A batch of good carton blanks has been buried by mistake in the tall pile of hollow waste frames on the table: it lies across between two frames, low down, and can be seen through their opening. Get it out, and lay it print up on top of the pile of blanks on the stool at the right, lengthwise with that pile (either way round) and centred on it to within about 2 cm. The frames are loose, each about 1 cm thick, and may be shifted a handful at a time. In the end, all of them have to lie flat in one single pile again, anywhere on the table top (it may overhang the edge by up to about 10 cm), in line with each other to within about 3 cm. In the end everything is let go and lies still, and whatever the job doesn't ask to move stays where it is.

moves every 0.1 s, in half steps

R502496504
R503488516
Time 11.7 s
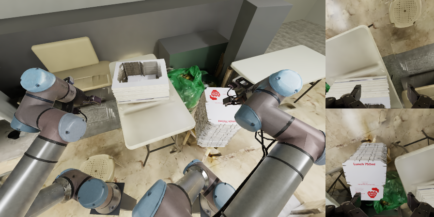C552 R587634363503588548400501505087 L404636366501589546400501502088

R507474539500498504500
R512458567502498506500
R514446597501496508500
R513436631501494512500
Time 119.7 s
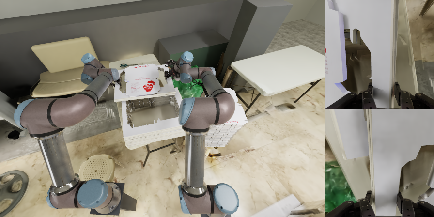C552 R508690480462586535407465487048 L402692462532592522408535486042

R513496459502498502490 L519500453
R513496459 L519500453
R513496459 L519498455
R513496459 L519498455
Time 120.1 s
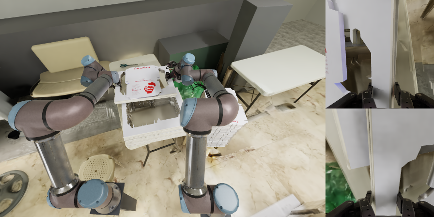C552 R510690475462586535408464486048 L404692456532592522408536485042

R513496457 L519498455
R513496459 L519498455500498500490
R513498457500498500490 L519498455
R513498457 L519498453
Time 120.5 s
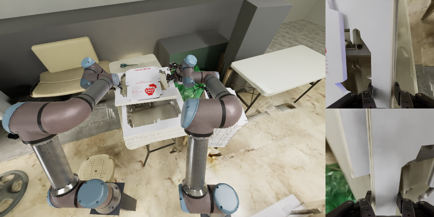C552 R512690470462585535408464486048 L406692451532592522408536484042

R513498457 L517498455
R513498457 L517500455
R513498457 L517500455
R513498459500498500490 L517500455
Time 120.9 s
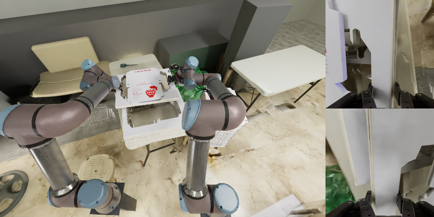C552 R513690466462586535408465485048 L408692446532592522408536484042

R513498459 L519498455502498500490
R513498459 L519498453
R513498459 L519498455
R513498457500498502490 L519498455
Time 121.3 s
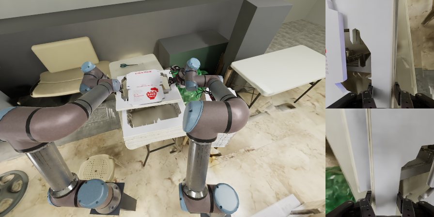C552 R515690460462586534408465485048 L410691440531592523408535483042

R513498457 L517500455
R513498457 L517500455
R513498457502498500490 L517500455
R513498457 L517500455500498500490
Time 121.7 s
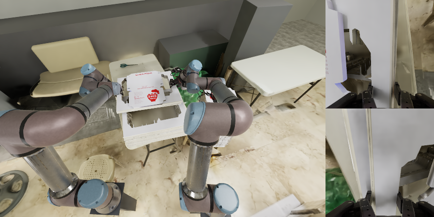C552 R517690455461586534408464484048 L412691434531592523408535483042

R513498459502498500490 L517500455
R513498459 L517498455
R513498457 L517498455
R513498459 L517498455
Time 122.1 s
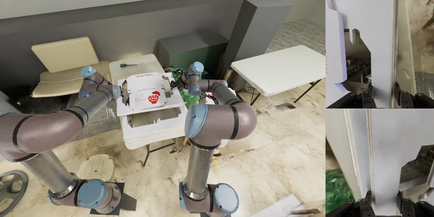C552 R519690450461585534408465484048 L414691429531592523408535483042

R513498457500498500490 L517500455
R513498457 L519500453500498498490
R513498457 L519500455
R513498457500498502490 L519500455
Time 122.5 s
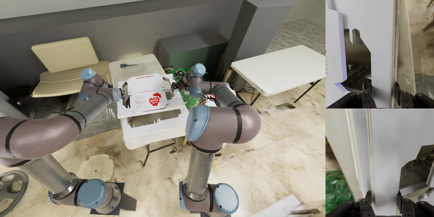C552 R520690445461586534408465483048 L416691423531592523408536482042

R513498457 L517498455
R513500459 L517498455
R513500457500498500490 L517498455
R513500457 L517500455
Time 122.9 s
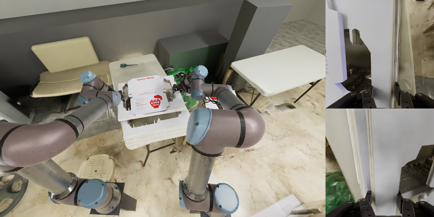C552 R522690440461585534408464483048 L418691418531592524408536482042

R513500459 L517500455500498500490
R513500457500498500490 L517500455
R515500457 L517500455
R515500457 L517500455
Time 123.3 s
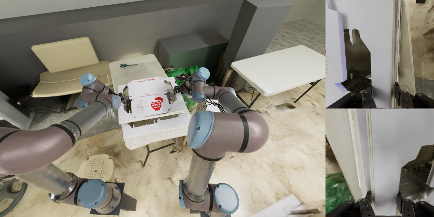C552 R524690436461586534408465482048 L419691413531592524409536481042

R515498457 L517500455
R513498457500498502490 L517500455
R513498459 L517500455
R513500459 L517500455500498500490
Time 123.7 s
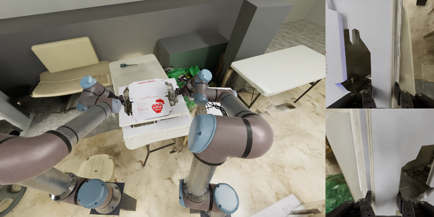C552 R526690430460585533408464482048 L421691406531592524409536481042

R513500457500498500490 L517500455
R513500457 L517500455
R513502457 L517500457
R513502459 L515500459
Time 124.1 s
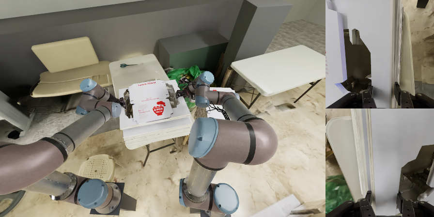C552 R527689426460585533408465481048 L423691402531592524409536480042

R510502463500498502490 L514500463
R510502467 L512500467502498500490
R508504468 L512502469
R508504472 L510504473
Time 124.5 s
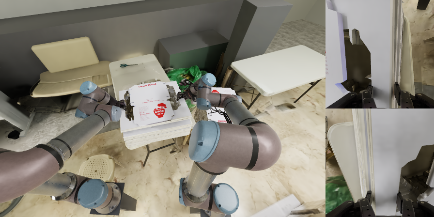C552 R529690422460585533409464480048 L425691397531592524409536480042

R508506474 L510504475
R506506476 L507504478
R505506478 L507504480
R505506480 L507504482
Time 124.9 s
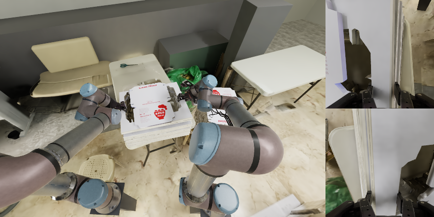C552 R530690419459585533409464480048 L426692394530592525409536479042

R505504484500498500490 L507504486
R503506488 L505506490
R503508492 L505508492
R500510494 L502510496
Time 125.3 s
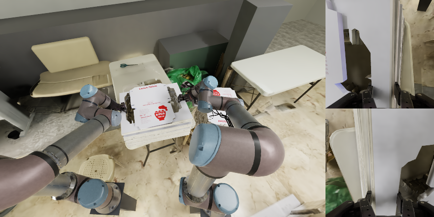C552 R530691418459585533409464480048 L426693392530592525409536480042

R500512494 L502510496
R500512496 L500510498
R500512496 L500510498
R500512496 L500510500
